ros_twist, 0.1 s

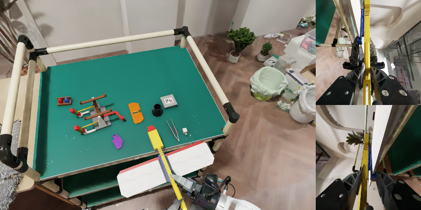R 366 -92 53, 71 71 -3, 4 -9 -100, 33. L 275 -95 59, 52 -85 10, -3 9 99, 15. Camera 183 14 767, 56 -15 -82, -24 -97 1

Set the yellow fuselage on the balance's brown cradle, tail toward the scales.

right_twist: {linear: {x: 0.000, y: 0.000, z: 0.000}, angular: {x: 0.00, y: 0.00, z: 0.00}}
right_gripper: {position: 0.046}
left_twist: {linear: {x: 0.000, y: 0.000, z: 0.000}, angular: {x: 0.00, y: 0.00, z: 0.00}}
left_gripper: {position: 0.000}
